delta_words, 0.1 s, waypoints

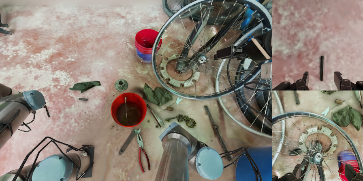R 360 343 305, -1 88 47, -100 1 -3, 87. L -546 674 187, 0 100 0, -83 0 -55, 55. Camera 758, 3 91 42, 100 -3 0

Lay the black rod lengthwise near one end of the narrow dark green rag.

L left 6 near 3 cw 2 open 1
